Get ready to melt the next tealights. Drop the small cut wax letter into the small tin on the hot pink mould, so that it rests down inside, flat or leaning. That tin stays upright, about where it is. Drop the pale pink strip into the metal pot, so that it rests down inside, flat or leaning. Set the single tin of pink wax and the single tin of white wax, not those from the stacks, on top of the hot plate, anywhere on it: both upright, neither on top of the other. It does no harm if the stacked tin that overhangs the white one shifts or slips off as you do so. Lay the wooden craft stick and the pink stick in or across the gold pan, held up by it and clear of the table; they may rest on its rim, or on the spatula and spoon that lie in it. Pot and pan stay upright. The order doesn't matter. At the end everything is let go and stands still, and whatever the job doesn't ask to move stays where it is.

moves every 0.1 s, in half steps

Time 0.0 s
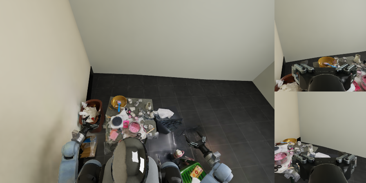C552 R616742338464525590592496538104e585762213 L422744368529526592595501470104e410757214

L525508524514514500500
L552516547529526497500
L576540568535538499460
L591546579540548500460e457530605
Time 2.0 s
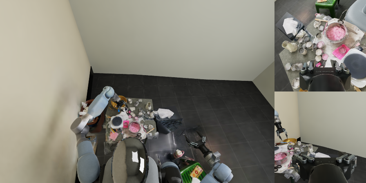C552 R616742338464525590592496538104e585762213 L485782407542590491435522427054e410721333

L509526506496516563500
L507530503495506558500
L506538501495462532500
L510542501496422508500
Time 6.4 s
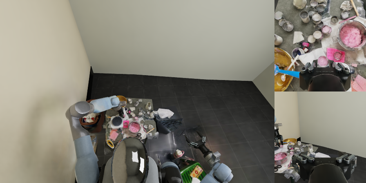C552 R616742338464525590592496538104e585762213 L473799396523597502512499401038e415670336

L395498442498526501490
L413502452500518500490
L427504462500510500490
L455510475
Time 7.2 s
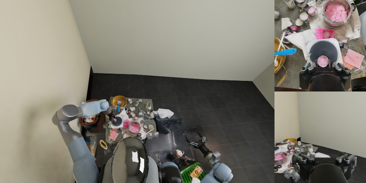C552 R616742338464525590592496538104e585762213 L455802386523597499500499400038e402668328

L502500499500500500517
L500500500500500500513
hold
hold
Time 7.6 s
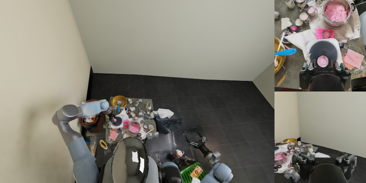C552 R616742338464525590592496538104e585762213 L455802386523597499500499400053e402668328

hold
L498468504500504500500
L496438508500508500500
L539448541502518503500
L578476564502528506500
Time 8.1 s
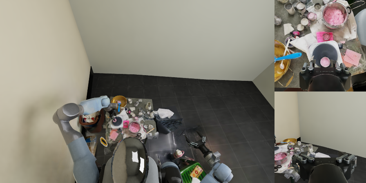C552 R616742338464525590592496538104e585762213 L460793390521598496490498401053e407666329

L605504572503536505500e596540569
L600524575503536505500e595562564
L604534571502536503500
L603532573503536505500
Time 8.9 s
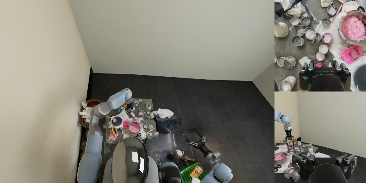C552 R616742338464525590592496538104e585762213 L496804414512599493451499413053e445689347

L519520514
L504504507
L499498506
hold
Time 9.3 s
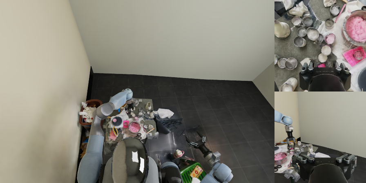C552 R616742338464525590592496538104e585762213 L497806415512599493451499413053e448692347

hold
hold
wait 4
L501522497
L504546495
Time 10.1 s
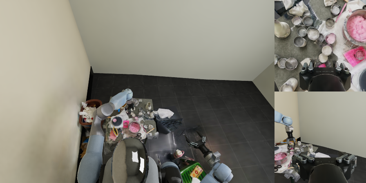C552 R616742338464525590592496538104e585762213 L498808415512599493451500413053e448694347

L506550494
L502538496
L501520502e494532499
L498512501e492528498
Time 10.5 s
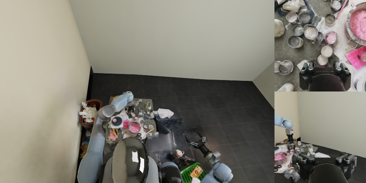C552 R616742338464525590592496538104e585762213 L498815414511599493450499413053e449700347

L506504498498500497477
L500502500500500500477
L499500503500500500484
L501500502500500500493
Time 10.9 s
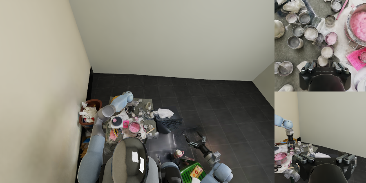C552 R616742338464525590592496538104e585762213 L498815414512599492450499413038e450702347

L503500515500500500493
L508500526500500500493
L505486523
L500470512
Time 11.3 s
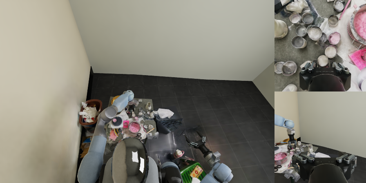C552 R616742338464525590592496538104e585762213 L500815417511599492449499414038e454705347

L498456508e478480503
L499448506e475478502
L507468503
L502488503
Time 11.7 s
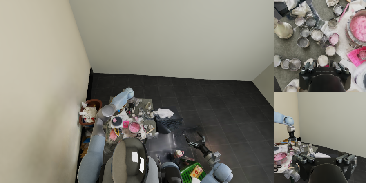C552 R616742338464525590592496538104e585762213 L500807418512599492450499413038e450701347

hold
hold
L474484474
L449470448
L421468420
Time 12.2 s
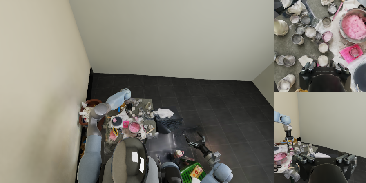C552 R616742338464525590592496538104e585762213 L492803412512599493451499413038e436694346

L417478396
L412484385e354464450
L416484387e365478440
L437488405
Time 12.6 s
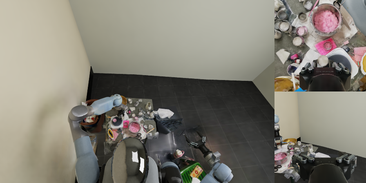C552 R616742338464525590592496538104e585762213 L473800391511599492451499413038e409687336

L447492423
L463504448
L476514468
L493510486
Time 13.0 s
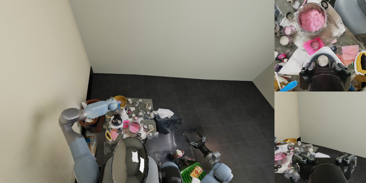C552 R616742338464525590592496538104e585762213 L466801382512599492450499414038e400685330

L495506496
L498502501500498500517
L500502500500498500517
L500500500500500500513
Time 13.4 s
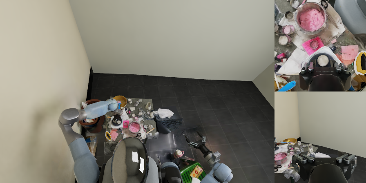C552 R616742338464525590592496538104e585762213 L466802382512599492450499413052e399685330

hold
hold
hold
L506478487503492505500
L514454474507484510500
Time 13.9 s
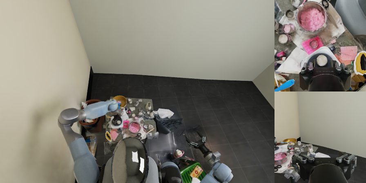C552 R616742338464525590592496538104e585762213 L466799380509599494455498411053e401682330

L542468444511468524479
L562494419514452536479
L568518403510458537485
L528528419511456546495e800318530
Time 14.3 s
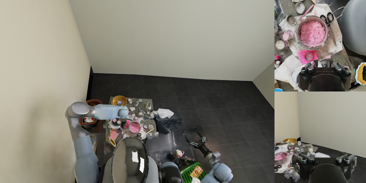C552 R616742338464525590592496538104e585762213 L480798366496600498479497402034e419667336

L488542453510462541500e747386515
L469552475510474534500e676450509
L466534496509488521500e589486504
L483510504503498508500
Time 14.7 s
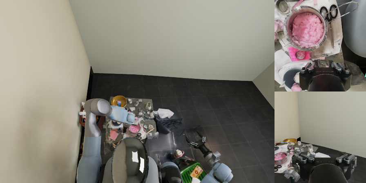C552 R616742338464525590592496538104e585762213 L478806360480598500493499400033e448657339

L495498503
hold
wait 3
L494522499
L490544499
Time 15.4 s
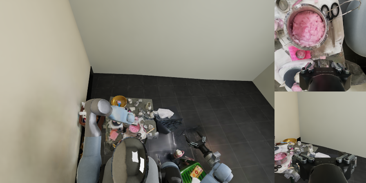C552 R616742338464525590592496538104e585762213 L477808361479598501494500400033e448658339

L491546497
L494538499
L498524501
L498516501
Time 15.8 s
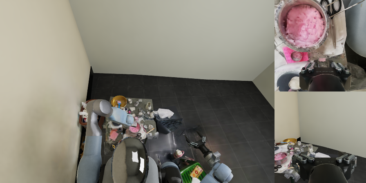C552 R616742338464525590592496538104e585762213 L475814360479598500494499400033e448663341

L500512500
L499510498e512500500
L501508497502500499480e513498498
L501506497502500499480
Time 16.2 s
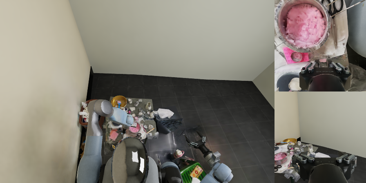C552 R616742338464525590592496538104e585762213 L475815361479598502494501400025e450663342

L500506493499500498486
L501506490497500499492
L501506490497500499492
L501506490497500499492
L503488491
L507472493
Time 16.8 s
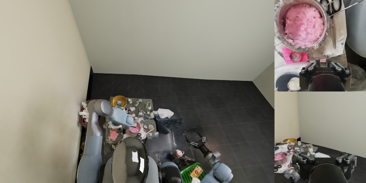C552 R616742338464525590592496538104e585762213 L475814360479598501494499400022e450662341

L511456502
L513450506
L509468503
L504490502
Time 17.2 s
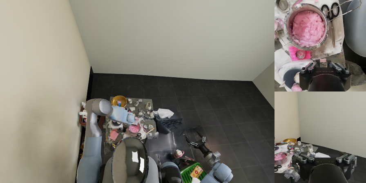C552 R616742338464525590592496538104e585762213 L477807361479598501494500400022e449656338

hold
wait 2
L512468500499502496490
L524436501499502491490
L561430524500502481490
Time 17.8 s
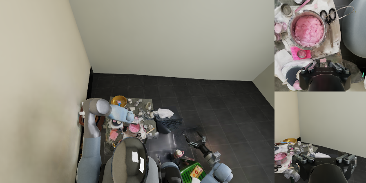C552 R616742338464525590592496538104e585762213 L481800360484599500493498400022e448652336

L592442538500504474490
L604472549501504473490
L606496552500502474490
L579532537498502479490e493562533
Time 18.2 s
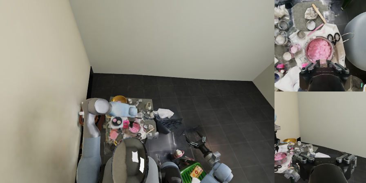C552 R616742338464525590592496538104e585762213 L501796369502600499490499400022e447653337

L554552527500502486490e487574535
L526556507497500492490
L511546502
L504526502500500500514
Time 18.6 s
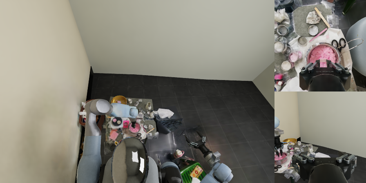C552 R616742338464525590592496538104e585762213 L505805371507600498490499401023e446663341

L501510502500500500514
L502500503502500499511e492508503
Le491506501
hold
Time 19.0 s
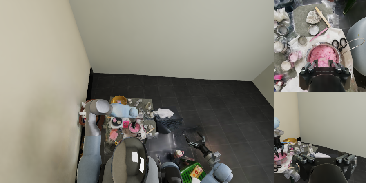C552 R616742338464525590592496538104e585762213 L505805371507600499490499401035e445664342

hold
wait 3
L511474495
L521446491499498498500
L562442478499494496490
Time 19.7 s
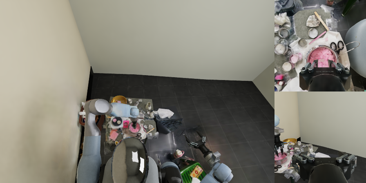C552 R616742338464525590592496538104e585762213 L509799370508600498492499400034e446662341

L592456466501490494490
L592500461500494493492
L570536471500496493500
L534554482
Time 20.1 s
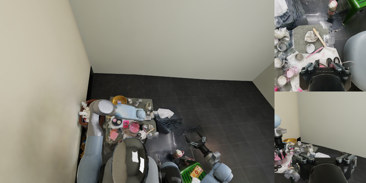C552 R616742338464525590592496538104e585762213 L525801363512599499497500400025e451665342

L516552492
L504530502
L500510500
hold
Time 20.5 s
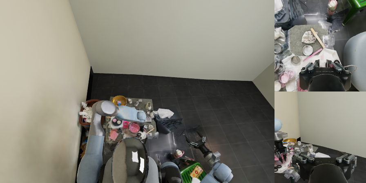C552 R616742338464525590592496538104e585762213 L526806363512599499497499400025e453670344

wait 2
L502522503
L506542506
L506544498
L506536498
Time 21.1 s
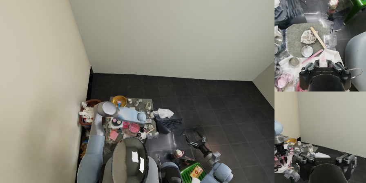C552 R616742338464525590592496538104e585762213 L527813363512599499497499400025e454676345

L504524499
L502516499
L500510500
L501508497
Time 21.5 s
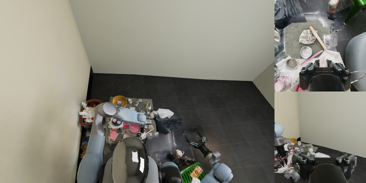C552 R616742338464525590592496538104e585762213 L528816363513599499497499400025e454680346

L499506496500498500482
L498508494500498500483
L496506491498500501489
L496506491
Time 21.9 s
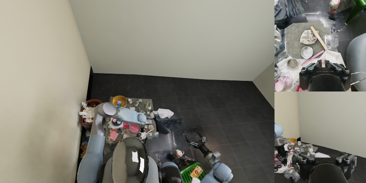C552 R616742338464525590592496538104e585762213 L528816364513599500498501400011e453680346

L496506491
L496506491
L495488492498500501504
L494472494
L494454502
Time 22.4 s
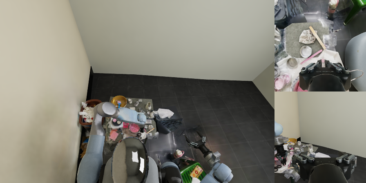C552 R616742338464525590592496538104e585762213 L527814362512599499497500400011e453679346

L494446506
L497466502e502464492
L498488501e507482496
L496500501
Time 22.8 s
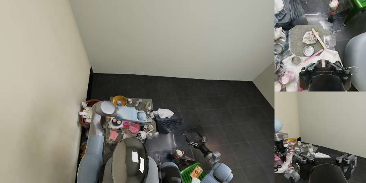C552 R616742338464525590592496538104e585762213 L527807363513599500498500400011e452672344

hold
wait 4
L488464503499504503500
L474426508499510503500
L435426533502516503500
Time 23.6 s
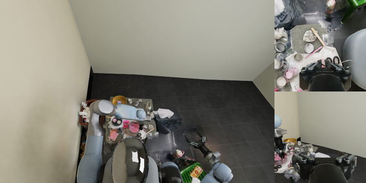C552 R616742338464525590592496538104e585762213 L522799364511599498492499400011e450665342

L401444546502520506500
L377470553502522511500
L375482558504524509500
L376504555503522508500
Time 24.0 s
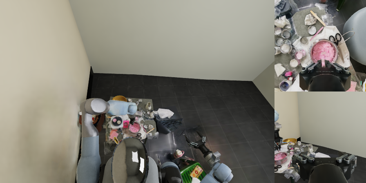C552 R616742338464525590592496538104e585762213 L499793375505600498473500404011e441657338

L379518556503520508500e435520500
L416550536503516508500e448552515
L459578518499510503500
L490574499498506501500
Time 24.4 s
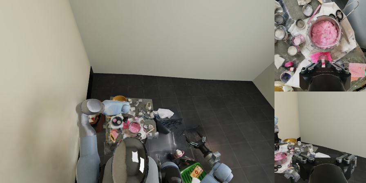C552 R616742338464525590592496538104e585762213 L484803382500600500463500407011e433664340

L494558502
L502530499500500500515e482540509
L499512498499500498515e474530505
L506502498498498497511
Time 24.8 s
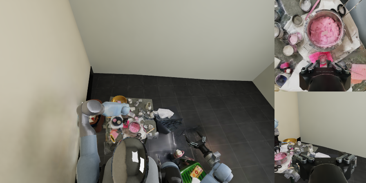C552 R616742338464525590592496538104e585762213 L483809382500600500463500407022e431670342

L504500499
hold
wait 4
L509464496501506502500
L517428493502512503500
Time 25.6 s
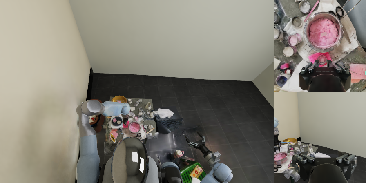C552 R616742338464525590592496538104e585762213 L484804381499600499461499408025e433668341

L567426485506524506507
L606446468507534510507e558484505
L633472451507544510505e576510514
L640488451507544507500
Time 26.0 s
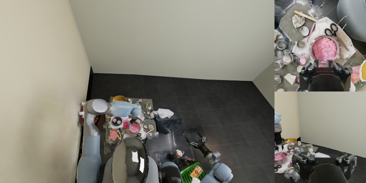C552 R616742338464525590592496538104e585762213 L506795375493600505439500421031e444666342

L636496449507544510489
L633494455508544509489e539622534
L622522460505534504492
L612550460502526499500
